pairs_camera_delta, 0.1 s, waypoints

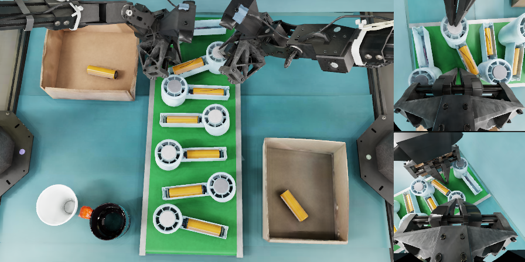R 60 -177 761, -58 -13 81, 51 -83 24, 0. L -47 -167 817, 46 30 83, -7 95 -30, 3. Camera 781, -1 -27 -96

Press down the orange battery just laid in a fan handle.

R: position x=+6 y=+4 z=+7 rotation rx=-0.9 ry=+1.5 rz=-0.2 | L: position x=+4 y=-20 z=-57 rotation rx=+1.3 ry=-1.9 rz=-9.0 grip=-1
